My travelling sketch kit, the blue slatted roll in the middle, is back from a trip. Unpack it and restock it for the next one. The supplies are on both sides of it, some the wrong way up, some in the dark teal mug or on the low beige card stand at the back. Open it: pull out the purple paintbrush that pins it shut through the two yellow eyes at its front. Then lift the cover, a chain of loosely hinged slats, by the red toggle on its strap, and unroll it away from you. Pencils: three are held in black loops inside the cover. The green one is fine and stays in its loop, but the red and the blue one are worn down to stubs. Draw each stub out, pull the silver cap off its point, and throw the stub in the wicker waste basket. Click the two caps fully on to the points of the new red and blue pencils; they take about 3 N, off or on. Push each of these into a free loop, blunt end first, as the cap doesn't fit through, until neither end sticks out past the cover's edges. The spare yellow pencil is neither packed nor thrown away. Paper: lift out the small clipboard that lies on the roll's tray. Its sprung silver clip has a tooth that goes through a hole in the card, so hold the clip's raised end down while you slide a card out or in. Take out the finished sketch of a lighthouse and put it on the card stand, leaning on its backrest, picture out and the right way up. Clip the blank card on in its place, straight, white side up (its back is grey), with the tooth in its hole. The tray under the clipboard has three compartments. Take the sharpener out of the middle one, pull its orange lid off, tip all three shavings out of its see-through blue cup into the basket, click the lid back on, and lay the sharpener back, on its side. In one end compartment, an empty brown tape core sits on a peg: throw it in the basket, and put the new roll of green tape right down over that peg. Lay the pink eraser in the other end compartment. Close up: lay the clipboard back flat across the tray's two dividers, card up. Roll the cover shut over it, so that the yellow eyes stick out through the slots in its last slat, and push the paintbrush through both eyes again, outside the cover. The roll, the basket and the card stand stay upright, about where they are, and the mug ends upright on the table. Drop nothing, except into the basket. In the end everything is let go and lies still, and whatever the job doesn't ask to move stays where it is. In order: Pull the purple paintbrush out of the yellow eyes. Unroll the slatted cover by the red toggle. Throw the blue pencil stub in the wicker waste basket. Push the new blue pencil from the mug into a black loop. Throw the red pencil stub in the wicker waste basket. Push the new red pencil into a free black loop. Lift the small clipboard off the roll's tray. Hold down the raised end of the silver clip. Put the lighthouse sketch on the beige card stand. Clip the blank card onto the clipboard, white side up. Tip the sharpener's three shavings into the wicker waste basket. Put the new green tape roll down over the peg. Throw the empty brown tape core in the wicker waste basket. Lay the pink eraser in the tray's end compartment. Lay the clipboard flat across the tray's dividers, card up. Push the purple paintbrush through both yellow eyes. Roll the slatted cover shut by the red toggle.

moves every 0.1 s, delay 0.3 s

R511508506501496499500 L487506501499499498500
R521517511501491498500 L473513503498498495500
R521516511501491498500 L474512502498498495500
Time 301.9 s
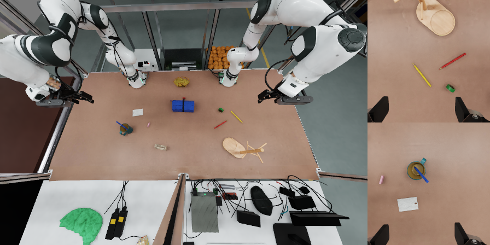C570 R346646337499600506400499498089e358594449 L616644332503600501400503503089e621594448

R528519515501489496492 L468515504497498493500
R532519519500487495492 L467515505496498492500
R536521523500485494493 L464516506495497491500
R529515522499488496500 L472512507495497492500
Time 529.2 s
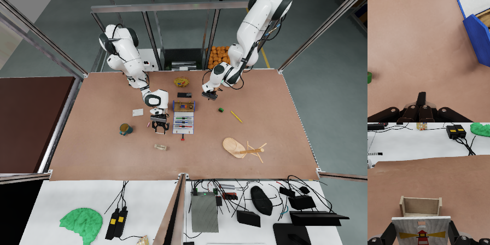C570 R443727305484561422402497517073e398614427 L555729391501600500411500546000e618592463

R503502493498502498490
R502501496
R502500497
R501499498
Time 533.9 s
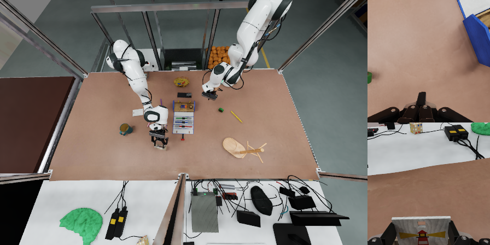C570 R440738278483559421402501522073e403634411 L555729391501600500411500546000e618592463

hold
hold
R499500500500500500516
R499500500500500500516
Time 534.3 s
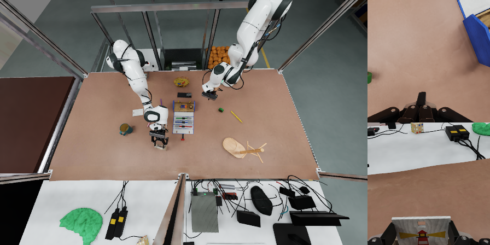C570 R440738278483559421402500521073e403634411 L555729391501600500411500546000e618592463

R499500500500500500516
R499500500500500500507
hold
hold
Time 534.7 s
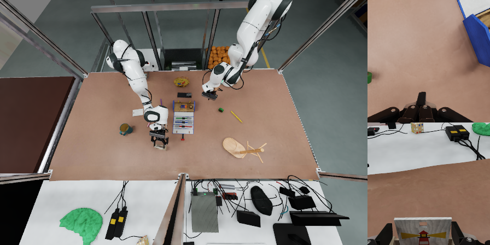C570 R440738278483559421402500521089e403634411 L555729391501600500411500546000e618592463

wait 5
R502494507
R503488513
R505478523
R505467532
R497466545502504498500
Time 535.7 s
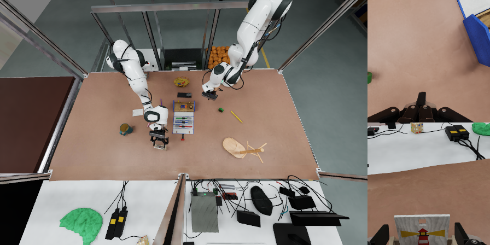C570 R440738278483559421402500521089e403633411 L555729391501600500411500546000e618592463

R488469557504508496500
R483477557505509496500
R474488559508513493500
R469498560509517490500
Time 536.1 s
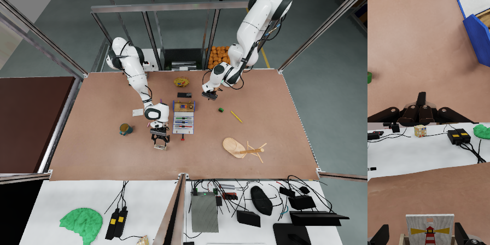C570 R443731283483558420402500521089e402628415 L555729391501600500411500546000e618592463

R468503556509517490500
R467505557509518489500
R467505558510519488500
R469503555509518488500
